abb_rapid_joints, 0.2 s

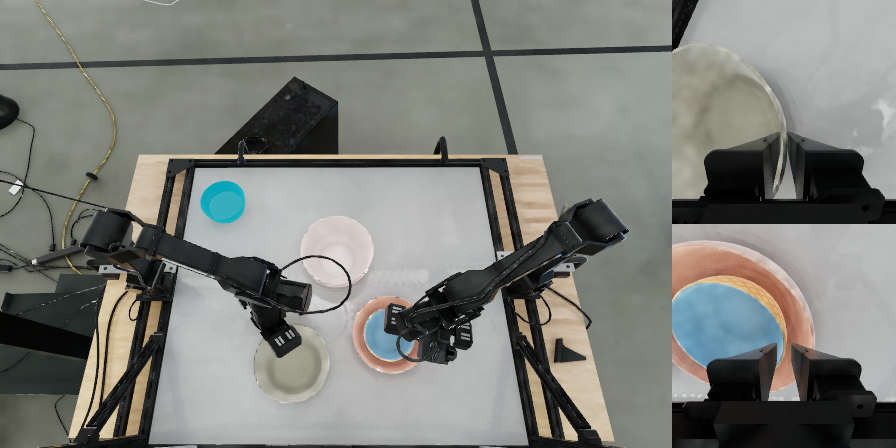R joints 25 89 56 -43 -4 -55, -140 -179 75, -18 18 -97, -19 -97 -15, 12. L joints -12 102 63 -44 22 -51, -135 151 60, -39 -4 -92, 73 60 -33, 5. Camera -284 -2 1008, 42 0 -91, 0 -100 -1
T_ROB_R: MoveAbsJ [25.1,88.5,55.8,-42.6,-4.3,-55.1], vmax, fine, tool0;
T_ROB_R: g_MoveTo 12.2;
T_ROB_L: MoveAbsJ [-11.6,101.7,62.8,-44.4,22.3,-50.9], vmax, fine, tool0;
T_ROB_L: g_MoveTo 5.4;

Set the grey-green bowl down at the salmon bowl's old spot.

T_ROB_R: MoveAbsJ [25.1,84.5,63.4,-54.6,-0.7,-56.3], vmax, fine, tool0;
T_ROB_R: g_MoveTo 42.4;
T_ROB_L: MoveAbsJ [-9.7,100.0,69.8,-51.8,21.9,-53.7], vmax, fine, tool0;
T_ROB_L: g_MoveTo 0.0;
